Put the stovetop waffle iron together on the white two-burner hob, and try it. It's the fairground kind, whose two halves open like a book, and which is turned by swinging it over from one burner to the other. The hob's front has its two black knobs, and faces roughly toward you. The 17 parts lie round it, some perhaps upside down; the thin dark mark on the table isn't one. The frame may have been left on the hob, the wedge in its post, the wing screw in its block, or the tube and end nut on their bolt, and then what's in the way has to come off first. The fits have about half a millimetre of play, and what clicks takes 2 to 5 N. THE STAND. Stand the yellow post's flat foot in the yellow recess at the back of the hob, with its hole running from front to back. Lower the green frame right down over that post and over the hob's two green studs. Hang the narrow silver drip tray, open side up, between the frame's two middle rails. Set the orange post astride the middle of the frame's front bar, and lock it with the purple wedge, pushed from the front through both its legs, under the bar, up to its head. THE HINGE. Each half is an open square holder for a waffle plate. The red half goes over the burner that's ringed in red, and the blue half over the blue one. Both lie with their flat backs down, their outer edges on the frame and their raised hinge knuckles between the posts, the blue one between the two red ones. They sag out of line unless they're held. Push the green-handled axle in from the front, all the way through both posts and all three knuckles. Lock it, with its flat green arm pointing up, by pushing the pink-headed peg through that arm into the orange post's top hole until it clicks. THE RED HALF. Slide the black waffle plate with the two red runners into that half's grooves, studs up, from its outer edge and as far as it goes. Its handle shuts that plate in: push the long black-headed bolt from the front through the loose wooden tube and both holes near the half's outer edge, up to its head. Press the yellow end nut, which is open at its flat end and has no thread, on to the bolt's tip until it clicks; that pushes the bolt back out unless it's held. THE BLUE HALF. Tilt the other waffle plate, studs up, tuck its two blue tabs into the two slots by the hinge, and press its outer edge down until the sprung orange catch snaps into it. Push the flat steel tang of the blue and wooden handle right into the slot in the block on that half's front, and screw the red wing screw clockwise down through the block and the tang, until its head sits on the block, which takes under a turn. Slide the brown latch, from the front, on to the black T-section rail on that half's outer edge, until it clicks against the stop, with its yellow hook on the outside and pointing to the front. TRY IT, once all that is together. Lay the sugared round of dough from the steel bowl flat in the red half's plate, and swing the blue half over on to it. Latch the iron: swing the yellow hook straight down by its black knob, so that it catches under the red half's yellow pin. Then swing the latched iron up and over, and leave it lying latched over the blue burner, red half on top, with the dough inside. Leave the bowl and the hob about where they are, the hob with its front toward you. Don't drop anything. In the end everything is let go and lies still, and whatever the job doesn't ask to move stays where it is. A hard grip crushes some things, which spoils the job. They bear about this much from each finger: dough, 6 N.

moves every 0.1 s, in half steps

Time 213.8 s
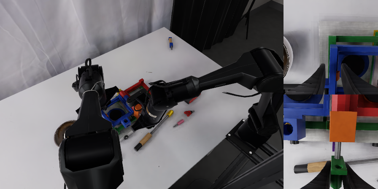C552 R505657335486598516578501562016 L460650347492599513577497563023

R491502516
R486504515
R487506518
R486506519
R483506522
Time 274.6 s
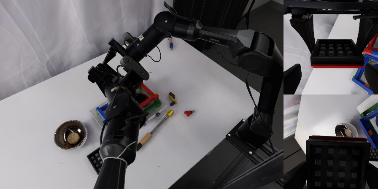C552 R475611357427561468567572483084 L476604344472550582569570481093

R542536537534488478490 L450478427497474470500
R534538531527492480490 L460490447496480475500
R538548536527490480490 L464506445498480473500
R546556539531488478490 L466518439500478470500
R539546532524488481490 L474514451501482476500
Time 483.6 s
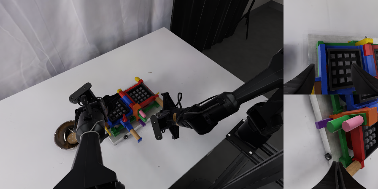C552 R516652342463575555474435571000 L461642343489581558578471555052

R466528465527480498500 L427514458472480504500
R466532459527480498500 L425514454472478504500
R468532459526480499500 L428512453474480505500
R473528462522482501500 L426514449475478506500
R478526469519484502500 L425518446475476506500
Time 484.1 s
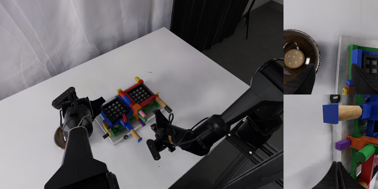C552 R510661334456568558461427556000 L447645335478588542571484569052

R482522474515488504500 L430518450478476506500
R488510486510494503500 L438528453480478507500
R494498495508498503500 L448532459484480505500
R496492502506502502500 L456534465486484505500
R498492503505502504500 L464532468488486503500
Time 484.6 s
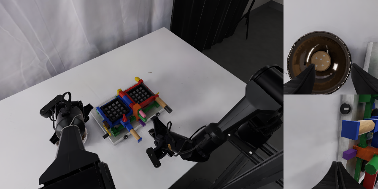C552 R508664331452566558458425551000 L437650329470590530562494578052

R498492503505502504500 L475524474489490502500
R499494504506504502500 L484524478492492501500
R499496504 L492524481494496501500
R500496503 L495526484
L497524488
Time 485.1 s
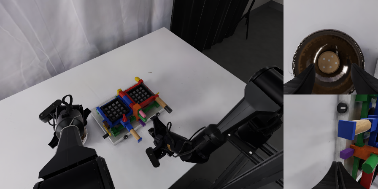C552 R508663331453564561460423550000 L434655326468591526560499580052

L496522489
L496522489
L497520488
L497514488
L496508489
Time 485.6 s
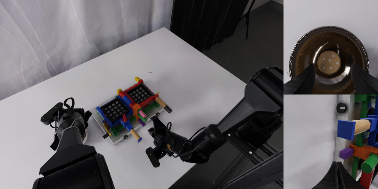C552 R508663331452564561460423549000 L434658326468591526560499580052

L496504489
L496504489
L496504489
L496504489
L496504492
L499502494
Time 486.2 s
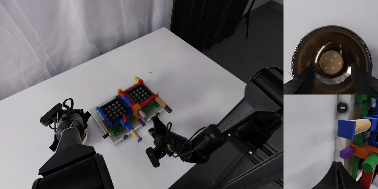C552 R508663331453564561460423550000 L434658325468591525559499581052

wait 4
R494506508
R487512518
R483518522
R479522524
R479520522
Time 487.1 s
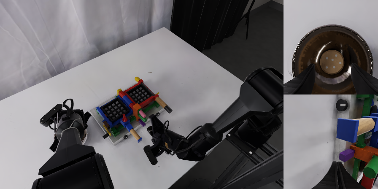C552 R506664334453563562460423549000 L434659325468591525559499581052

R478520519
R481514516
R483508512
R484504511
R487504510
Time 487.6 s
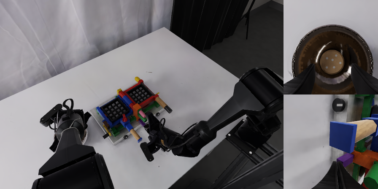C552 R503666337453563562461423550000 L434659325468591525559499581052

R487506510
R487506510
R486506512
R486504512
R490504507
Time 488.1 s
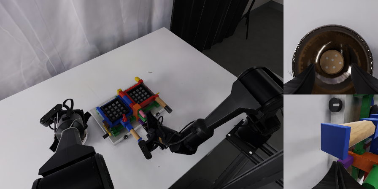C552 R502667339453564561460423550000 L434659325468591525559499581052

R491504506
R492502507
R492502507
R492502507
R492500507
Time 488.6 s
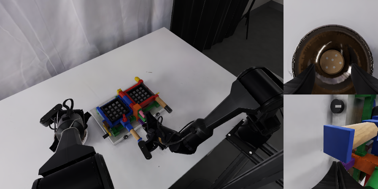C552 R502667339453565560459424550000 L434659325468591525559499581052

R494498508
R497496508
R497496508
R497496508
R497496508
R497496508
R497496508
R505496496 L494516505
R515494484 L489530512
R522490474 L486538515
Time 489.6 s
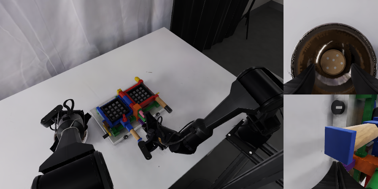C552 R501667338453564560459423550000 L433661325468592523559500581052

R527486468 L485534516
R530488467 L485524516
R530488470 L485516516
R531490476 L488512516
R530490477 L489508514
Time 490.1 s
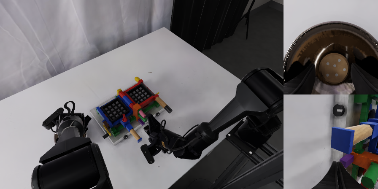C552 R503665335452563561460422549000 L432666325468592522559501581052

R528490479 L489508514
R528490479 L489508514
R528490479 L489510514
R526494482 L489506514
R522496487 L492506511
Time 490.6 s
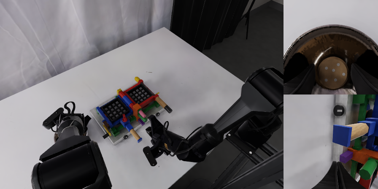C552 R505663332452563561461422549000 L431667327468592523559500581052

R520500490 L493504510
R519500492 L494504508
R520500490 L494504508
R519500492 L494504508
R515500494 L495504506
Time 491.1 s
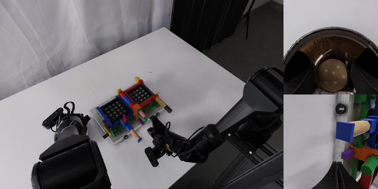C552 R507663332452563561460423549000 L431668327468592524559500581052

R508500496 L496502505
R504500498
hold
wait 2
L502498501501500498492
L502500501501500498492
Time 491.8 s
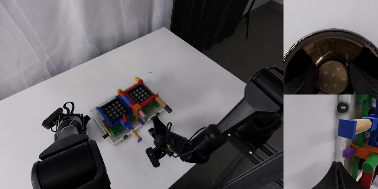C552 R508663331453564561460423550000 L430668327468592524559499581047

hold
hold
hold
hold
hold
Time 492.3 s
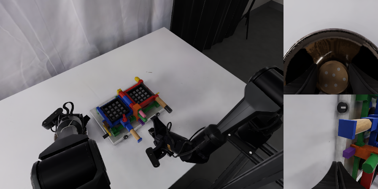C552 R508663331453564561460423550000 L430668327468592524559499581046

hold
L500480500
L500462500
L500446500
L498436499
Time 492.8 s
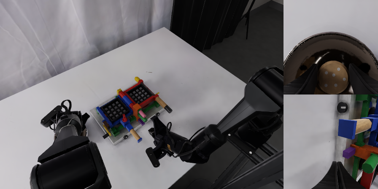C552 R508663331453564561460423550000 L430664328469592525559498581046

L498436496
L499438492
L499456492
L499472492
L499486492
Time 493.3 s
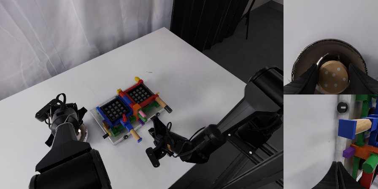C552 R508663331453564561460423550000 L430656328469591525559498581046

L500490493
L499490494
L499490494
L499490494
L500494497
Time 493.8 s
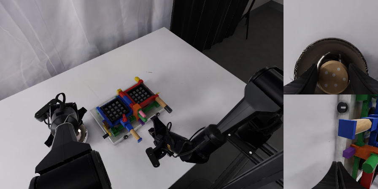C552 R508663331453564561460423550000 L430655328469592525559498581046

hold
hold
hold
L515492524499508502500
L529484544499518502500
L544478561499528502500
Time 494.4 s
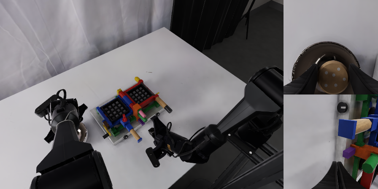C552 R508663331453564561460423550000 L431653330468591526560499580046

L557482568497534500500
L561488566496534499500
L566490562496534499500
L569492562496534499500
L568492559497532498500
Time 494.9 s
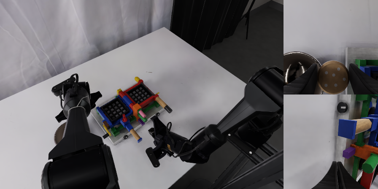C552 R508663331453564561460423550000 L441647344474591533577499564046

L572496557498534499500
L575498554498534499500
L576500549497534500500
L578502549497534500500
L582504547497534500500
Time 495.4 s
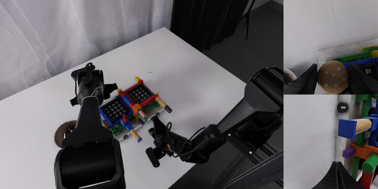C552 R508663331453564561460423550000 L456643356482590539590499543046

L579506544498532499500
L582510541498532499500
L584514541498534499500
L584516538498534499500
L588518536498534499500
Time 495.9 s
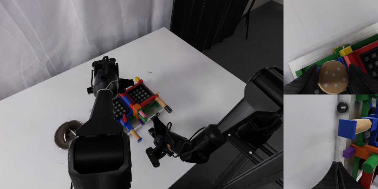C552 R508663331453564561460423550000 L472643364492590543598499521046

L590520533500534500500
L589522532500532500500
L588522529500532500500
L581520526502528501500
L572518521502524501500
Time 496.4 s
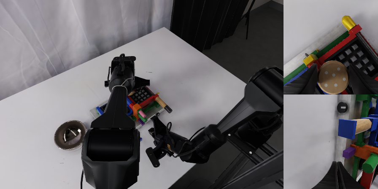C552 R508663331453564561460423550000 L488645370501590544600499500046

L555516516500518500500
L545518514501516498500
L539522512501512498500
L536524509500512500500
L530520510503508500500
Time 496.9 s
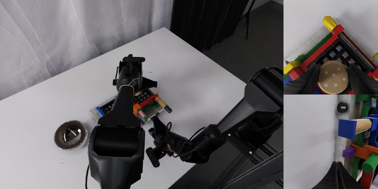C552 R508663331453564561460423550000 L494647371504590543600499492046

L522520511503506500500
L514522511
L512528507
L511532506
L510532503
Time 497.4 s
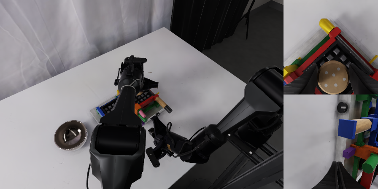C552 R508663331453564561460423550000 L496649373505589545600499490046

L512528501
L510524500
L510520500
L510520500
L510520500
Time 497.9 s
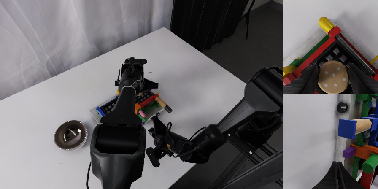C552 R508663331453564561460423550000 L496650373505589545599499490046

L510516500
L506510499
L503504500
hold
hold
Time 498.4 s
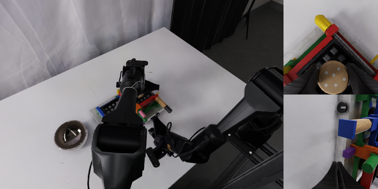C552 R508663331453564561460423550000 L497652373506589544599499489046

hold
L500504500
L497506500503500500500
L497512500
L497512500504502498500
L499506502
hold
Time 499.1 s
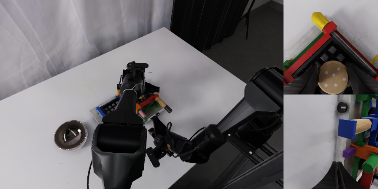C552 R508663331453564561460423550000 L498654372507589546599498488046

L496498502
L494498501
L494498501
L497498500
hold
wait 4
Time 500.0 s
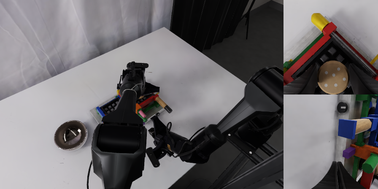C552 R508663331453564561460423550000 L498654373507588546599498488046

L498498499500500500508
L498498499500500500508
L500498500500500500505
hold
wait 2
L500480490
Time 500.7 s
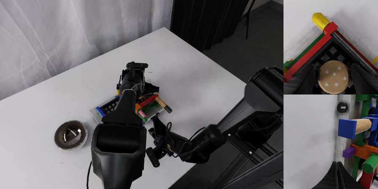C552 R508663331453564561460423550000 L497654372507588546599498488053

L498464479
R502474511496504502500 L498448466498496499500
R505448524495510504500 L498442459497494498500
R513434542491516506500 L500462467496494499500
R518436559488522506500 L498484479494496501500
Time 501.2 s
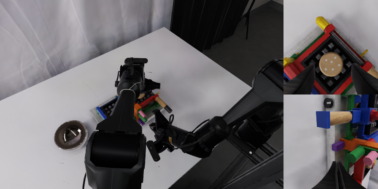C552 R509655335454565561465424554000 L497644368508587548599496491053

R522440567487524508500 L500500487
R518460549490518503500 L498506489
R524466548489518504500 L499506492
R529464554488520506500 L499504494
R535458564486524509500 L499504494
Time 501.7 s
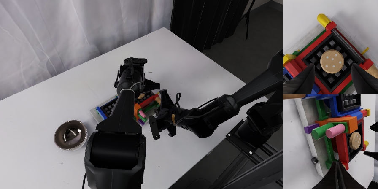C552 R513645346459567562479427565000 L497644367507588546600497491053

R539456564483524512500 L500502497
R542458564483524512500
R541462558483522512500
R542464554484522515500
R546464552484522518500
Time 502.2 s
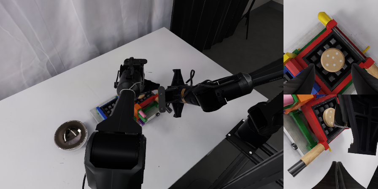C552 R523636360464570562499433574000 L497644367506589545600497492053

R544466548485520516500
R546464545486520519500 L500486480498490496500
R549462544486520519500 L498474459496480492500
R547464540487520520500 L500466447494476491500
R550464537487520520500 L498474439494472488500
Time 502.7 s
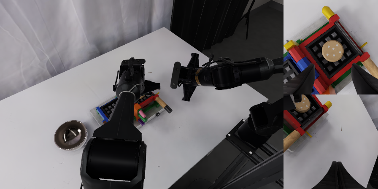C552 R535628370467571562522441578000 L496640361505589544600493502053

R554464535488520523500 L499486432494468488500
R550466530490518523500 L498496436493470490500
R554466528492518524500 L496502432493468490477
R558464526492518527500 L496506429493466490477
R550468523494516525500 L495506434494470491488
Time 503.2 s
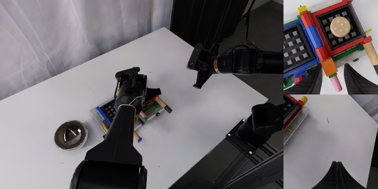C552 R548621377466569564544452576000 L495639347502592540596487525031

R554472518497516528500 L494512431497468490500
R558474516498518529500 L494518425497466490500
R548478513498514526500 L494518438499470492500
R531494508500510520500 L495522446500474490500
R516506505502504514500 L495524454502476491500
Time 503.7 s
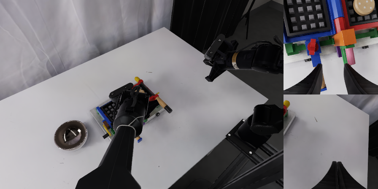C552 R560618379464565567560461570000 L494643332498593536587484546031

R510514503502502511500 L497526458503478492500
R506510505503502510500 L496522465502482494500
R499502504504500508500 L498514479502488497500
R495496504502498507500 L499512484504492498500
R492492504504498505500 L501514488504494498500
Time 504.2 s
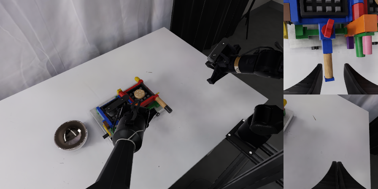C552 R562621380464564568563464568000 L493647325496594535581482556031

R492492504505498504500 L501514488504494498500
R492494501 L502514491502496497500
R492494501 L502512491502496497500
R492494501 L500512493
R493494500 L500512490504496498500
